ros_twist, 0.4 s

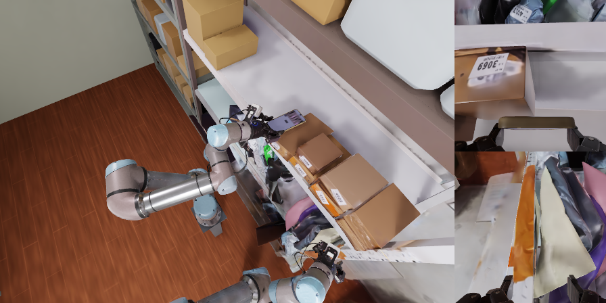R 353 -195 434, 72 -3 -69, 3 100 -2, 67. L 420 346 642, 92 -10 -38, 8 100 -5, 77. Camera -21 34 1403, 23 37 -90, 85 -52 0

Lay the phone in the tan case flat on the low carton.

right_twist: {linear: {x: 0.009, y: 0.025, z: -0.050}, angular: {x: -0.02, y: -0.18, z: 0.00}}
right_gripper: {position: 0.066}
left_twist: {linear: {x: 0.016, y: -0.053, z: 0.005}, angular: {x: -0.04, y: 0.00, z: 0.00}}
left_gripper: {position: 0.037}
